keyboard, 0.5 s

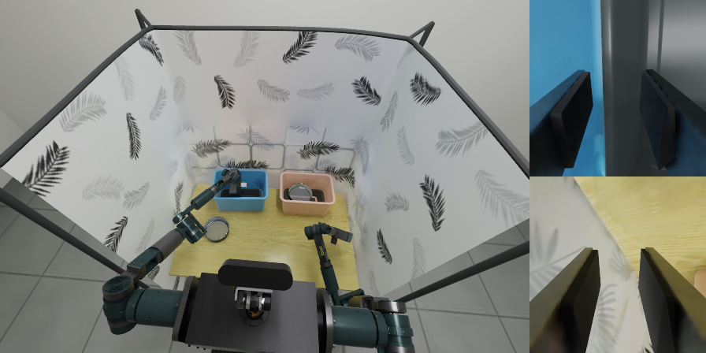R 405 1132 516, 50 82 28, -80 31 51, 22. L -135 1202 850, 20 93 30, 1 31 -95, 29. Camera 1281, 1 78 62, 100 -1 0

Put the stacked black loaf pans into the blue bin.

L> d1 x1
